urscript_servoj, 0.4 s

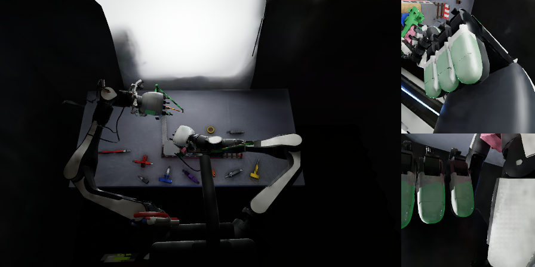R joints -20 -79 45 -70 -22 2, 331 73 124, -37 31 -88, -63 -77 0, 14, tips 31 85 66, 35 48 73, 15 70 -3, 30 67 -19, 44 66 -31. L joints -18 -54 81 122 -80 -19, 447 187 284, 28 -10 -96, -5 -99 9, 84, tips 3 -131 86, 3 -22 91, 16 -80 19, 36 -79 13, 54 -79 7. Camera -132 25 1203, 46 -3 -89, -1 -100 2
servoj([-0.3490, -1.3779, 0.7782, -1.2183, -0.3827, 0.0381]) # right
rq_move(218) # right
set_thumb([0.031, 0.085, 0.066]) # right
set_index([0.035, 0.048, 0.073]) # right
set_middle([0.015, 0.070, -0.003]) # right
set_ring([0.030, 0.067, -0.019]) # right
set_little([0.044, 0.066, -0.031]) # right
servoj([-0.3149, -0.9411, 1.4174, 2.1282, -1.3904, -0.3384]) # left
rq_move(36) # left
set_thumb([0.003, -0.131, 0.086]) # left
set_index([0.003, -0.022, 0.091]) # left
set_middle([0.016, -0.080, 0.019]) # left
set_ring([0.036, -0.079, 0.013]) # left
set_little([0.054, -0.079, 0.007]) # left

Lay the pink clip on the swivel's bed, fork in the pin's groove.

servoj([-0.3495, -1.3564, 0.7878, -1.2103, -0.3718, 0.0202]) # right
rq_move(255) # right
set_thumb([0.031, 0.086, 0.066]) # right
rq_move(23) # left
set_thumb([0.003, -0.130, 0.086]) # left
set_index([0.003, -0.023, 0.091]) # left
